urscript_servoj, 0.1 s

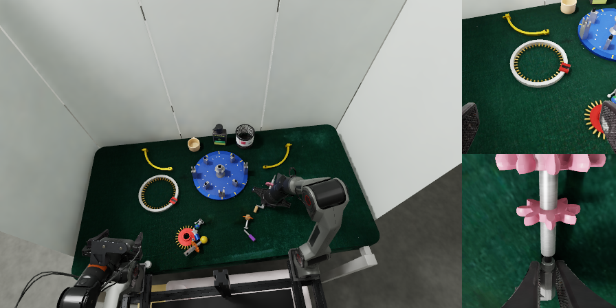R joints 12 102 -33 35 20 6, 249 -206 19, 12 24 -96, -42 -87 -27, 12. L joints -8 0 -30 -1 68 5, 90 284 258, 82 -10 -56, -16 -99 -6, 100. Camera -141 -42 1051, 53 -3 -85, -8 -100 -1
servoj([0.2166, 1.7772, -0.5778, 0.6065, 0.3513, 0.1022]) # right
rq_move(223) # right
servoj([-0.1318, -0.0065, -0.5178, -0.0178, 1.1952, 0.0798]) # left
rq_move(0) # left

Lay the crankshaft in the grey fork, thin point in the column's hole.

servoj([0.2168, 1.7667, -0.5812, 0.5888, 0.3641, 0.1215]) # right
rq_move(247) # right
